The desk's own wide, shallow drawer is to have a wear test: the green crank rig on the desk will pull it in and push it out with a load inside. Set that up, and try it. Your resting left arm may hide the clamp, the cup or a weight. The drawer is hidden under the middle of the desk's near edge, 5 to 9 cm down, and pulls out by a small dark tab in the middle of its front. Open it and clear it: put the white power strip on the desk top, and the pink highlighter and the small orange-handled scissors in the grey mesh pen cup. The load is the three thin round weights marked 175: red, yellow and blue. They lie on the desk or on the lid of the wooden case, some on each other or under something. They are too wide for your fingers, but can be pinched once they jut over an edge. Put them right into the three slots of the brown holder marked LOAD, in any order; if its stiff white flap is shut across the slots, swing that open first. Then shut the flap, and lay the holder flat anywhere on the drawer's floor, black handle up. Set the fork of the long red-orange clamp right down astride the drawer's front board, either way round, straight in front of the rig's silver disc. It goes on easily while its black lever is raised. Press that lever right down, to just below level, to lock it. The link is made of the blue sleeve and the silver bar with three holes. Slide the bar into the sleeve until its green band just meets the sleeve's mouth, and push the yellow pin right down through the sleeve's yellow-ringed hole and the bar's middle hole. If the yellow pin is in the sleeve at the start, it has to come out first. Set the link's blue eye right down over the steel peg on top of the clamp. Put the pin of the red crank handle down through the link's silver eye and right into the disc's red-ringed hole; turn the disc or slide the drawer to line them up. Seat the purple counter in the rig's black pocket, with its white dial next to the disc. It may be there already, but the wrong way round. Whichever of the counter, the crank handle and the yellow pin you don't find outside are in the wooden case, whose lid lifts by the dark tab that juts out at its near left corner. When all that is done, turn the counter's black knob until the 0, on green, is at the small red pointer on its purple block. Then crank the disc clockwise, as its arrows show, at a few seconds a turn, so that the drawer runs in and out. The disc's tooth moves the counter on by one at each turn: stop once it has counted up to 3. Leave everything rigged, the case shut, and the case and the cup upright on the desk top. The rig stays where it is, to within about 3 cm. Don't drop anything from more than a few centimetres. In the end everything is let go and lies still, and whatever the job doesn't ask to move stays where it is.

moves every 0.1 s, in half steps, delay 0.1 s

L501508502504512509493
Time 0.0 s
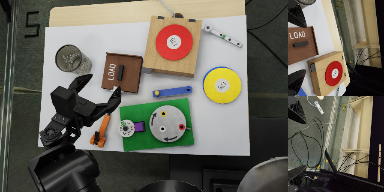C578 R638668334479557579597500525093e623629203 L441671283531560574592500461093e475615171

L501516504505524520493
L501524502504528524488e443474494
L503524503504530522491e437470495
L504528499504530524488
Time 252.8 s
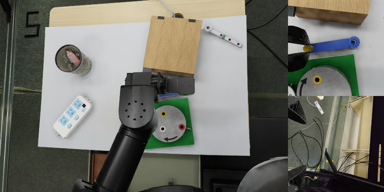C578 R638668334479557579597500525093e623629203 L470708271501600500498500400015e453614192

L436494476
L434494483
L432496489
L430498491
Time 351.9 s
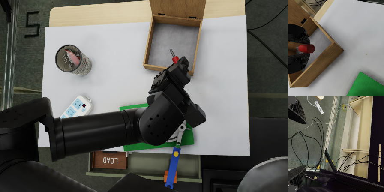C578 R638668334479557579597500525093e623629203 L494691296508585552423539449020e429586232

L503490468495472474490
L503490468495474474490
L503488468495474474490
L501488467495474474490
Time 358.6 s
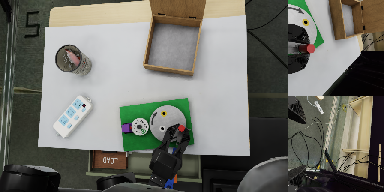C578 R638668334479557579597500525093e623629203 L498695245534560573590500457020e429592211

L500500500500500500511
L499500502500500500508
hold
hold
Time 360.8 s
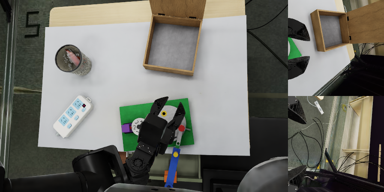C578 R638668334479557579597500525093e623629203 L491675266531566568592499460035e420566215

L490464572499498502500
L493476546
L497474549500498500506
L491476556496498501506
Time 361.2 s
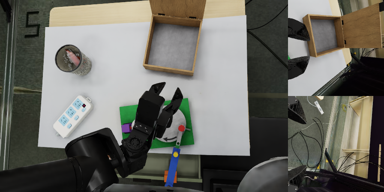C578 R638668334479557579597500525093e623629203 L489671276529568567592499462037e420560216

L491462574499498502505
L495474548
L497474549500500500500
L491476556494498500500
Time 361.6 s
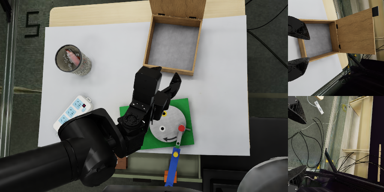C578 R638668334479557579597500525093e623629203 L488667286528571565593498463041e420557217

L489462576499498502500
L494472550
L495476548495498503500
L489478555486494504500
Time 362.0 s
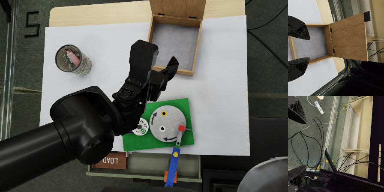C578 R638668334479557579597500525093e623629203 L485663296525574562594498465041e420556218

L494458579493494504500
L497470555
L497472555498498501506
L490478557489496503506
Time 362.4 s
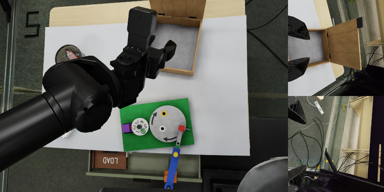C578 R638668334479557579597500525093e623629203 L484658307522579557595497468043e420558221

L488462580491494504500
L494472557497496503500
L495472555497496503500
L492478556487494503500
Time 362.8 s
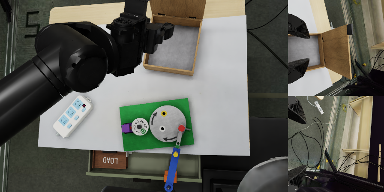C578 R638668334479557579597500525093e623629203 L482654317517584552596498471047e422563228

L490464580491492504500
L494472557495496503500
L497476553495496503500
L489476559489494503500
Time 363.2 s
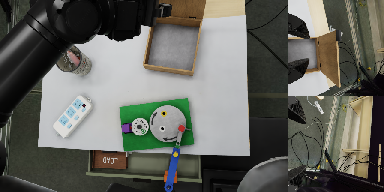C578 R638668334479557579597500525093e623629203 L480649328513588546597499475047e425569238

L493468571489494501500
L495476555495494503500
L498482543495496503505
L497488532493496502505
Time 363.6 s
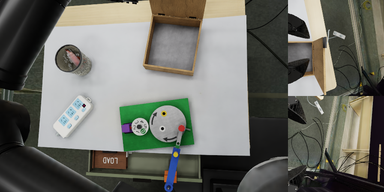C578 R638668334479557579597500525093e623629203 L478644338510591540598499478048e431572249

L497486534496496501500
L497490526496498501500
L498494522496498501500
L497494518496498501500
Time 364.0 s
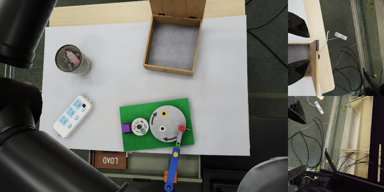C578 R638668334479557579597500525093e623629203 L477642344508592538598499480051e435572256

L498496514
L499496512498498501500
L499498510
L499498510498500501500
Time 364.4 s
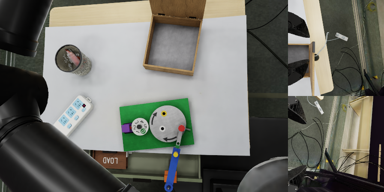C578 R638668334479557579597500525093e623629203 L477640347507593536598499481051e438571259

L499498510
L500500508498500501500
L501502504
hold
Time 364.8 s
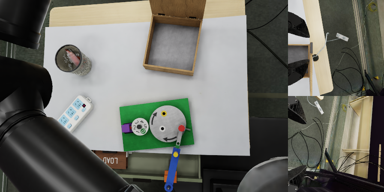C578 R638668334479557579597500525093e623629203 L477640348507594535598499481051e439571261

hold
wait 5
L499518502502498501500
L499532504504498499500
L502538499504500499500
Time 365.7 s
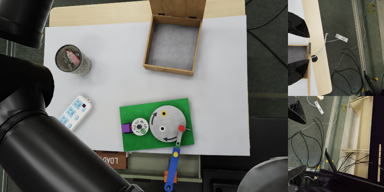C578 R638668334479557579597500525093e623629203 L477643349507593536598500482051e439572261

L499522498
L501516498
L499516504
L499518502
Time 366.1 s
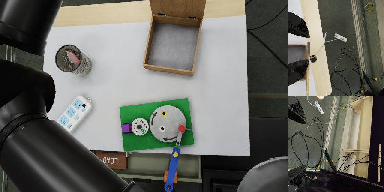C578 R638668334479557579597500525093e623629203 L477647349506592538598501482051e439574260

L502512501
L502510499
L502510501
L502514501
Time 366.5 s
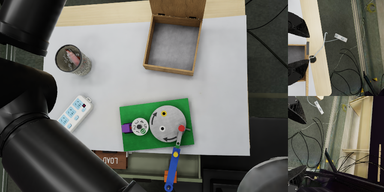C578 R638668334479557579597500525093e623629203 L477649350506592538598500482051e439575260

L502514501
L502514501
L500508500500500500466
L500504500500500500466
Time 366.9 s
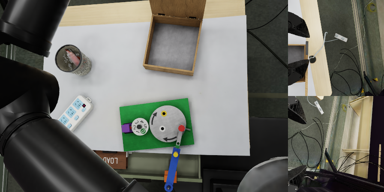C578 R638668334479557579597500525093e623629203 L477651350506592537598501482044e439575260

L500502500500500500474
L502502499499500498487
L502502499499500498487
L502502499500500500487
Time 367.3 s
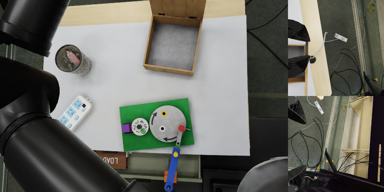C578 R638668334479557579597500525093e623629203 L477651350507593537598500482032e440575260

hold
hold
hold
hold
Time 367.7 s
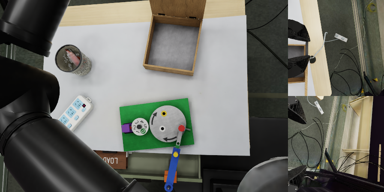C578 R638668334479557579597500525093e623629203 L477651350506592538598501483032e437575256

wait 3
L496500472516500496490
L490500445531502494490
L486504423533504493490
L486508423533502495490
L485514421533500495490
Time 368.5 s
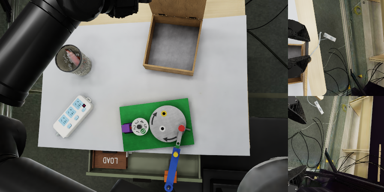C578 R638668334479557579597500525093e623629203 L475651340511579560598500482032e426571238

L486520417533502495490
L491518443518502497490
L490524445509500498490
L490528441515500498490
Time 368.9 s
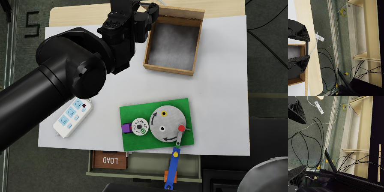C578 R638668334479557579597500525093e623629203 L473653329513566574598500482032e421563224

L488530439513500497490
L489540437
L489546437
L489544443
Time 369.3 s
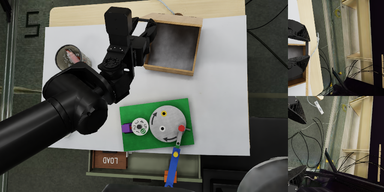C578 R638668334479557579597500525093e623629203 L471658318514560579598500482032e420561220

L489550443
L489556443
L491554450
L492558456
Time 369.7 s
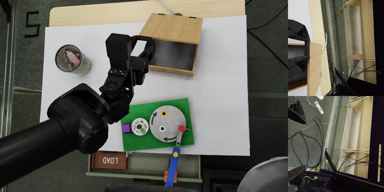C578 R638668334479557579597500525093e623629203 L469667308514561578598500482032e420563219

L491562458
L492560460
L495560467
L494566469
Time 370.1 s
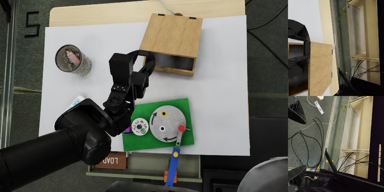C578 R638668334479557579597500525093e623629203 L468679301514561578598500482032e421570220

L496552476
L497546482
L496552484
L497554487
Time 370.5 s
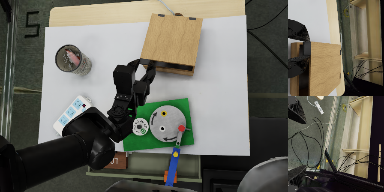C578 R638668334479557579597500525093e623629203 L468688298514561578598500482032e423577220

L498546491
L498538493
L499522496
L499518498
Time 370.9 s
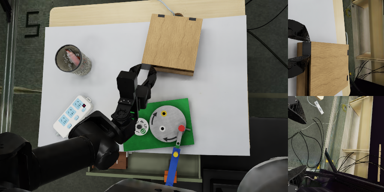C578 R638668334479557579597500525093e623629203 L467695297514562577598500482032e425583220

L499520498
L499520498
L499518498
L499516498
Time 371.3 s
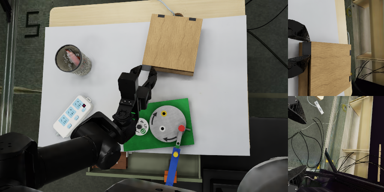C578 R638668334479557579597500525093e623629203 L467698296514562578598500482032e426585221

L499514498
L499514498
L499516498
L499512498
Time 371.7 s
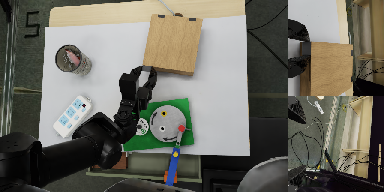C578 R638668334479557579597500525093e623629203 L467700296514561578598500482032e427587221

L499508498498502501519
L499508498498502501519
L499504502500500500515
L496498505502498501506
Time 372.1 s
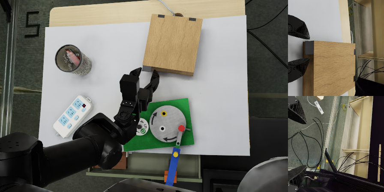C578 R638668334479557579597500525093e623629203 L468701295515562577598499482048e427587221

L495498505
L496500505
L496500505
L496498505
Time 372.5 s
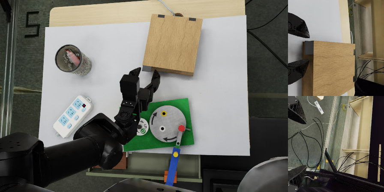C578 R638668334479557579597500525093e623629203 L468701295514562577598499482049e427588221

L495498505
L495498505
L495498505
L495498505
L495498505
L495498503
L497498503
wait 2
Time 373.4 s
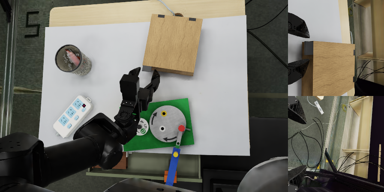C578 R638668334479557579597500525093e623629203 L467700295514562577598500482049e426584220

L495468474498500501500
L492438446496500501500
L498460435481500503500
L505492437465498505500
L510498449463498504494
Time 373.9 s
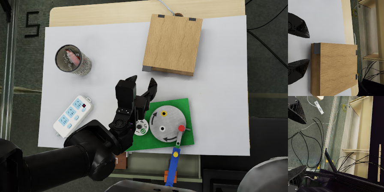C578 R638668334479557579597500525093e623629203 L466695283511573568599501483049e422575219

L511498453466498503494
L509500453466498503492
L507500452465498505494
L504496455465498505493
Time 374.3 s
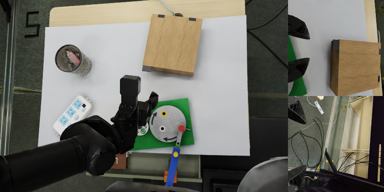C578 R638668334479557579597500525093e623629203 L467696271507589545599500485041e421567219

L504494455465498505495
L495490451469510506495
L493486444473520507500
L484486446477520508500
